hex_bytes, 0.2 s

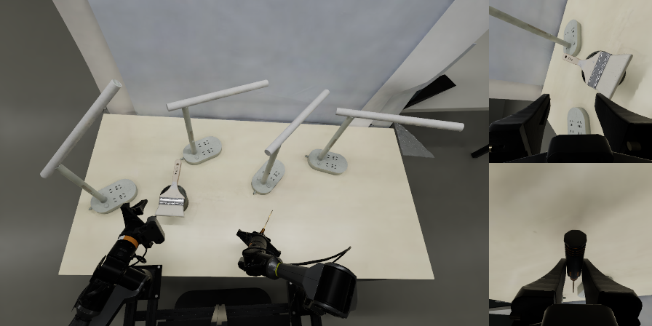R 136 1002 169, 21 87 45, -88 -3 47, 19. L -240 846 219, 15 55 82, 32 76 -57, 59. Camera 1066, 7 90 42, 100 -8 0

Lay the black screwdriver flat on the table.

804800804800800800FFF80080080080080080065F
